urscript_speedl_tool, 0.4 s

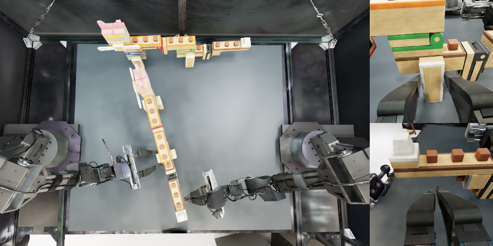R 23 775 -168, -91 34 -25, -27 0 96, 0. L -79 786 -34, 95 18 27, 27 1 -96, 31. Camera 850, 2 99 11, 100 -2 0

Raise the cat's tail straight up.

speedl(in_tool([0.002, 0.002, 0.051, 0.00, 0.00, 0.00]), a=5) # right
rq_move(255) # right
speedl(in_tool([0.000, 0.000, 0.000, 0.00, 0.00, 0.00]), a=5) # left
rq_move(255) # left
